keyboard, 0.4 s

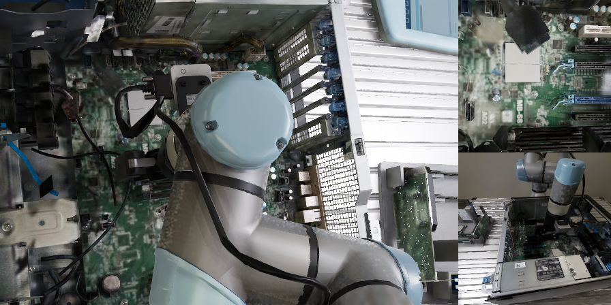R 183 713 107, 7 100 1, 99 -7 13, 87. Camera 745, 33 93 17, 94 -34 0

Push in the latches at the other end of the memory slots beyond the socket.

> d3 r1
